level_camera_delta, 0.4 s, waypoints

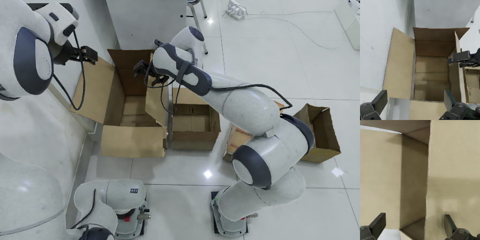R -151 743 602, -61 79 5, 79 61 3, 88. L -305 481 460, 0 87 49, 100 -2 4, 88. Camera 1165, 2 88 47, 100 -2 0

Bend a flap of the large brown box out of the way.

R483523509503503489500 L523521526495519510441
